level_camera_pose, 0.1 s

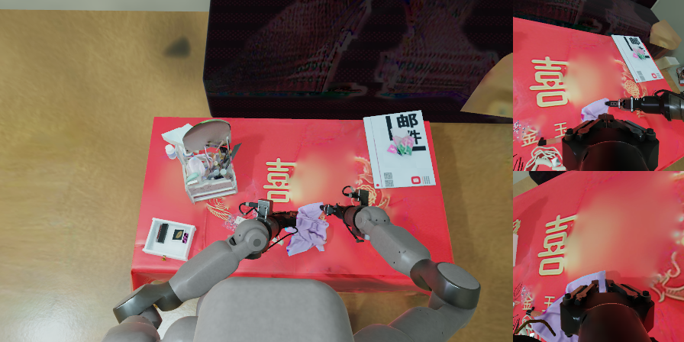R 237 1395 448, -40 82 42, 90 43 3, 12. L 128 1256 385, 52 72 46, 85 -43 -30, 0. Camera 1426, -1 92 40, 100 1 0
R559849362460582542590543503012 L532814346552572546585457470000

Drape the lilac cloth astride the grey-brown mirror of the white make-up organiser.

R561849368461580546591542503000
